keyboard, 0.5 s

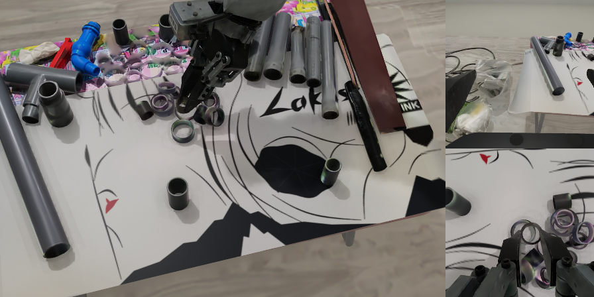R -49 646 426, -47 82 -32, -42 11 90, 19. L -247 489 64, -29 30 91, 95 -2 31, 101. Camera 705, 0 88 48, 100 0 0

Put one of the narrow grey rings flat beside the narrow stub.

R> d52 f3 s13 i2 l1 x4
